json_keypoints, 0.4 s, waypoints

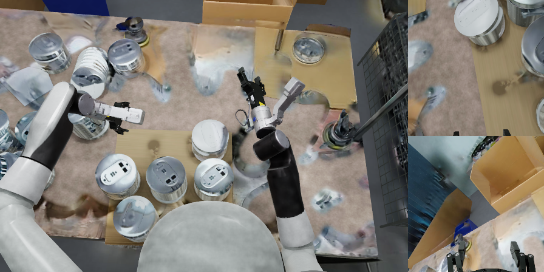R 639 -160 327, 98 12 -15, -1 -75 -67, 69. L 562 245 189, 25 -36 -90, -93 18 -33, 69. Camera 61 11 1204, 39 -3 -92, -2 -100 2
{"right": {"points": [521.5, -174.9, 345.8, 639.8, -127.1, 357.0, 638.6, -193.8, 297.5]}, "left": {"points": [532.7, 288.9, 297.2, 521.1, 253.5, 174.8, 603.2, 237.2, 203.8]}}

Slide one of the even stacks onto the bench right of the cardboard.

{"right": {"points": [499.9, -74.7, 308.0, 616.1, -27.2, 282.6, 587.3, -77.5, 214.4]}, "left": {"points": [532.7, 288.8, 297.1, 521.0, 253.5, 174.7, 603.3, 237.1, 203.8]}}
